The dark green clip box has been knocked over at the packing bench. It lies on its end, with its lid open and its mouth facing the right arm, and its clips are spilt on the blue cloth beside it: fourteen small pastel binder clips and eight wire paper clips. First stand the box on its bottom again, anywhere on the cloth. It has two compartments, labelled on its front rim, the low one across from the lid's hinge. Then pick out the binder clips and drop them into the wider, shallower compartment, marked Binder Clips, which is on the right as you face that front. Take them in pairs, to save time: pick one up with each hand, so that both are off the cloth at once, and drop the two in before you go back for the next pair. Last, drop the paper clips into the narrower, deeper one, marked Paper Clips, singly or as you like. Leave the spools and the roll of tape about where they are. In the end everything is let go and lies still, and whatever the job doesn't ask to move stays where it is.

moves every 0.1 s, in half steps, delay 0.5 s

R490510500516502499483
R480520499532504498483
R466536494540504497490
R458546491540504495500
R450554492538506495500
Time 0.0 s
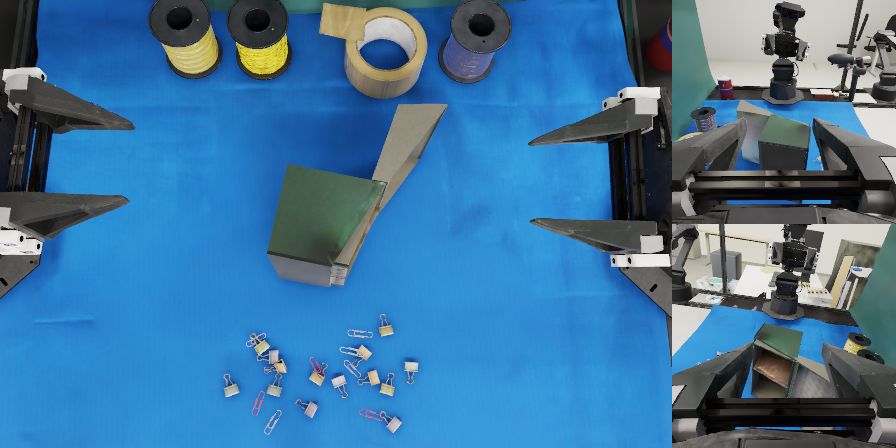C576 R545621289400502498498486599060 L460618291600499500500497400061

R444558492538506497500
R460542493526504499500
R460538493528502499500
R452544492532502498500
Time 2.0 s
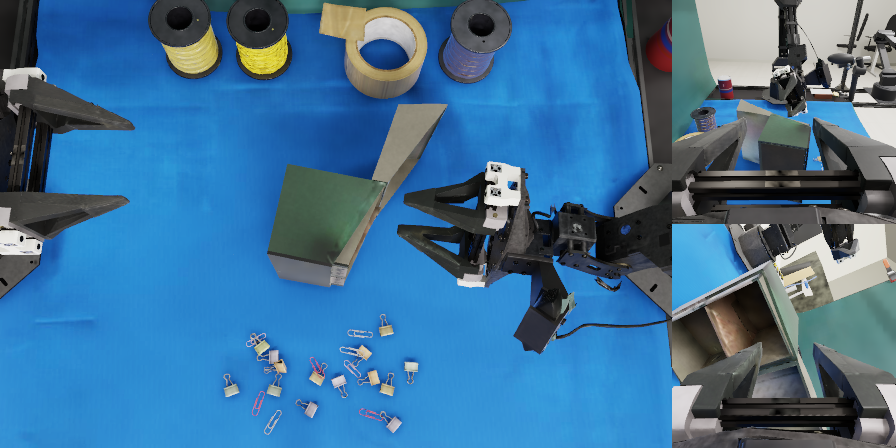C576 R520649287401507515500409541044 L460618291600499500500497400061

R488496490543504501500
R492492491525502502500
R495490493509498505500
R497486492
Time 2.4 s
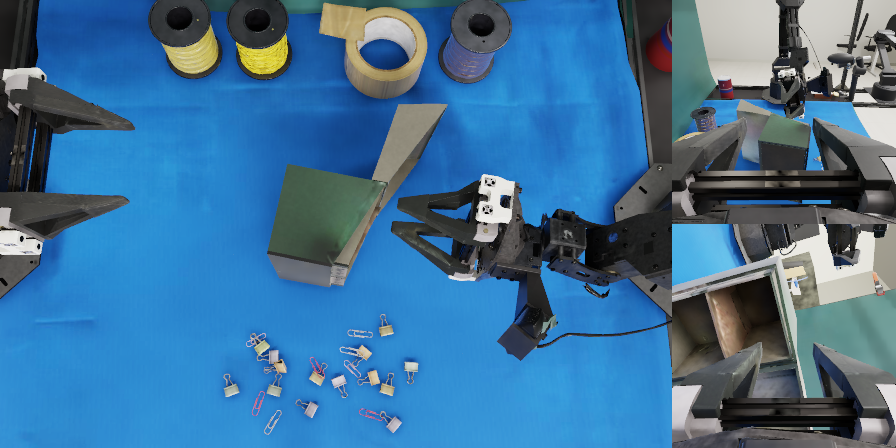C576 R518650287402505518499403523044 L460618291600499500500497400061

R497486494
R497486496
R498486498
R497488496
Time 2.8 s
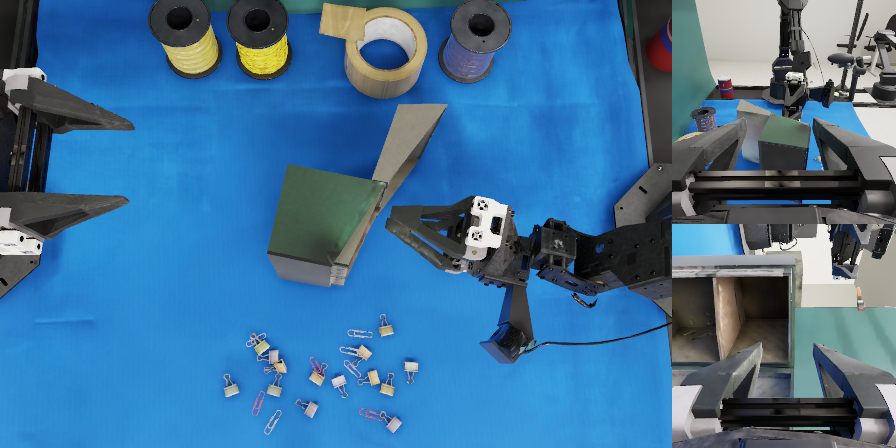C576 R517651286402503521497400502044 L460618291600499500500497400061

R498490498
R500492498
R500494500
R500496500
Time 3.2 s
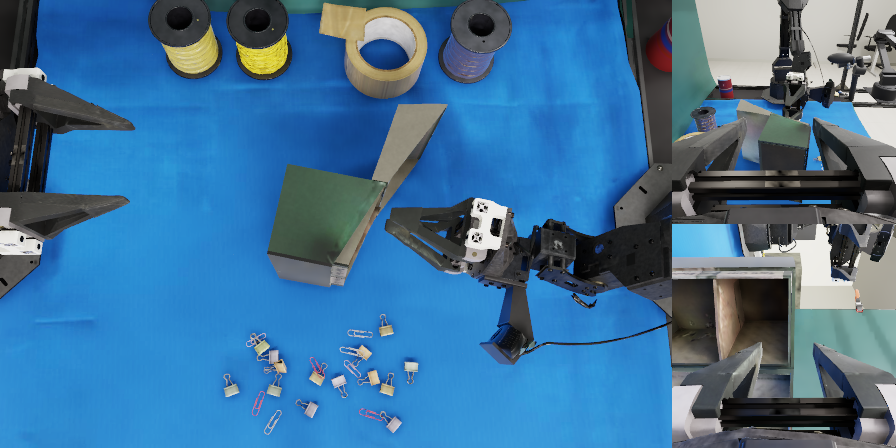C576 R517651286402502521498400501044 L460618291600499500500497400061

hold
hold
hold
hold
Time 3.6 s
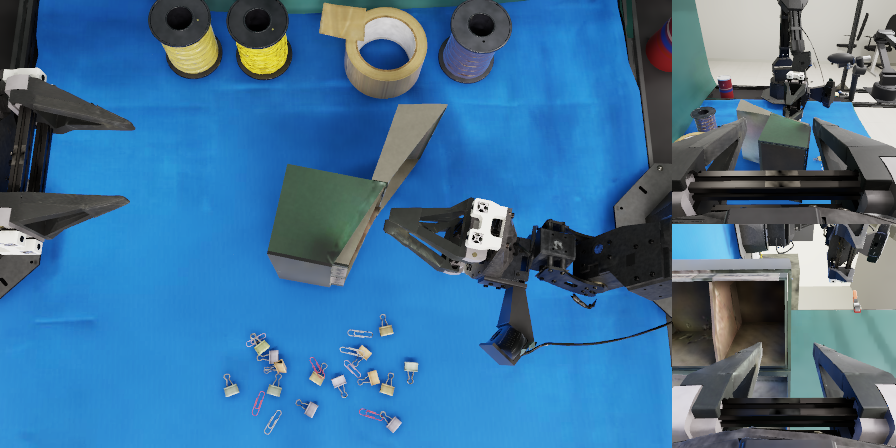C576 R516650285402501520499400501044 L460618291600499500500497400061

R482498503
R467498506
R471502507
R472512513
R471512509
R475512508
R479512508
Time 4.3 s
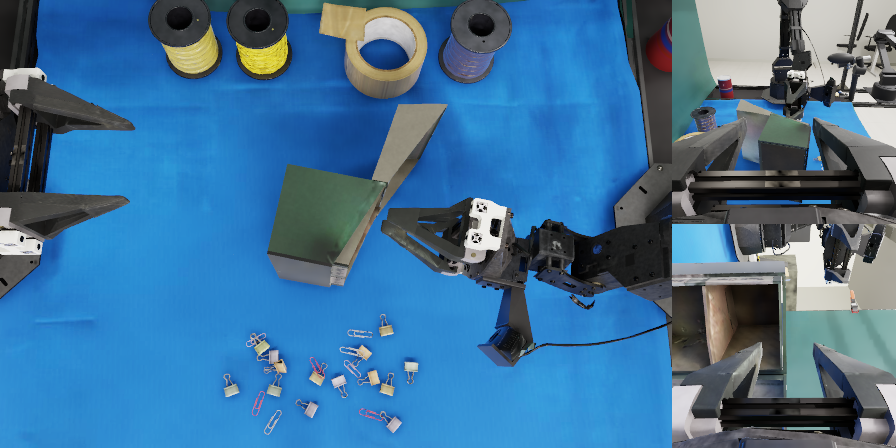C576 R515649285402500520501400502044 L460618291600499500500497400061

R481512507
R485512509
R485512509
R485512507
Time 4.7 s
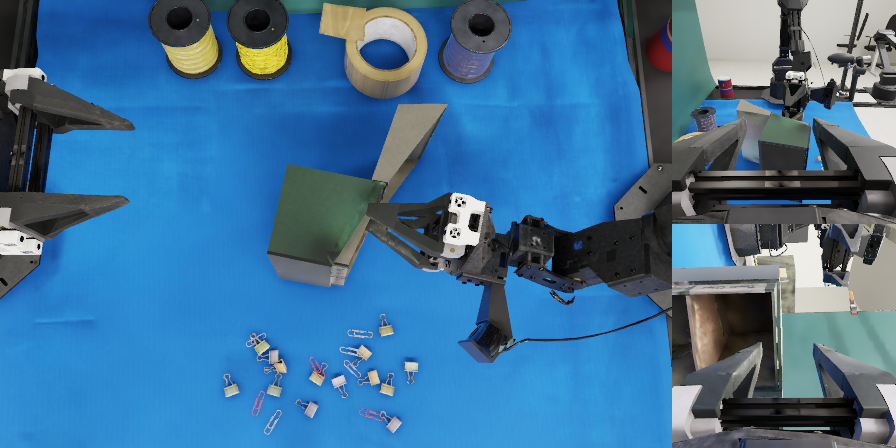C576 R510648286402499520501400502044 L460618291600499500500497400061

R487512508
R489512506
R489512508
R491512508
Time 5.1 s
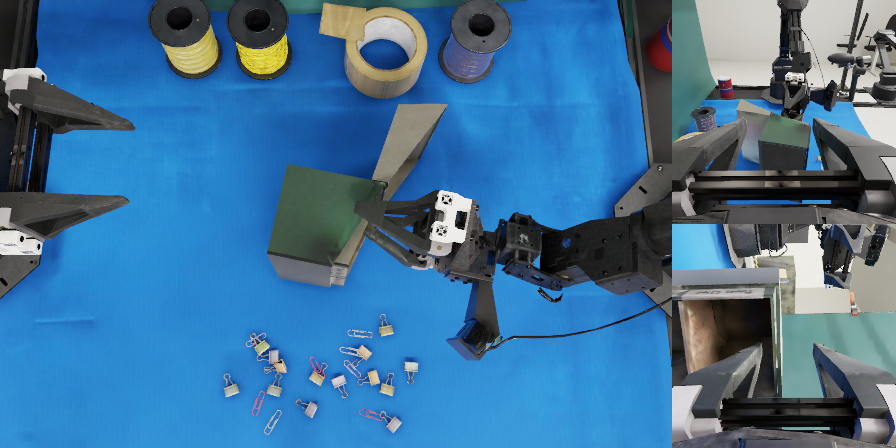C576 R507648286402499520501400502044 L460618291600499500500497400061

R495512507
R497514505
R499512504
R499512504
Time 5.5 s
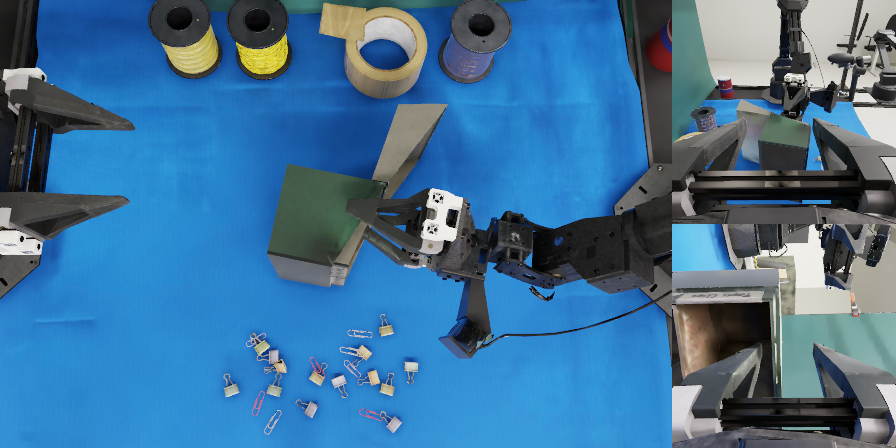C576 R505648287402499520501400502044 L460618291600499500500497400061

R499512506
R499510504
R499506504
R500504502
hold
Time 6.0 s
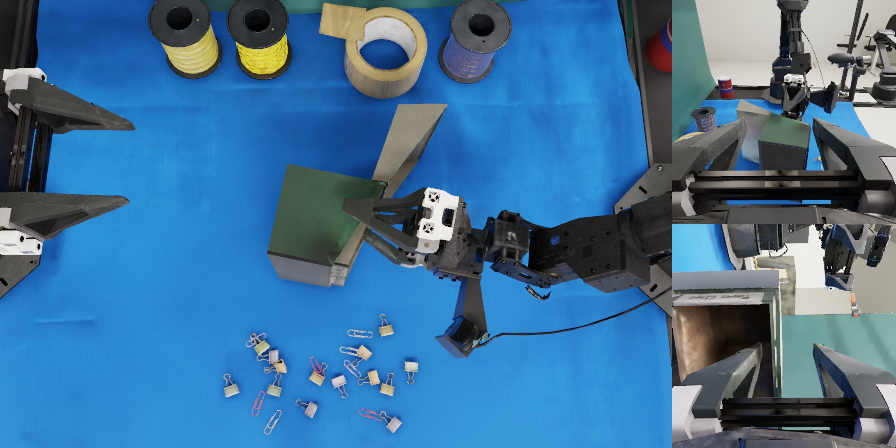C576 R504648287402499520501400502044 L460618291600499500500497400061

hold
R500500498500500500460 L500500500500500500465
R500500500500502500460 L500500500500500500465
R500500498502500498470 L500500500500500500477
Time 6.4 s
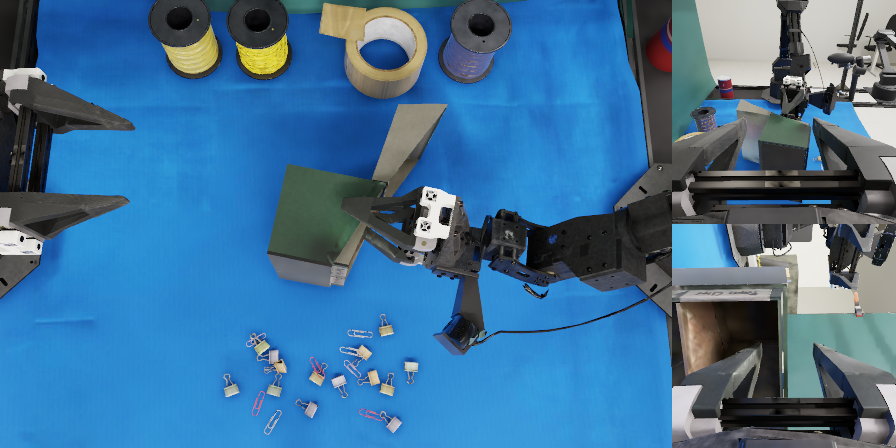C576 R504650288402501520500400502044 L460618291600499500500497400061

R500500500502500500490 L500500500500500500495
R500496498502500500494
R502496498500500500494
R500496500500500502494
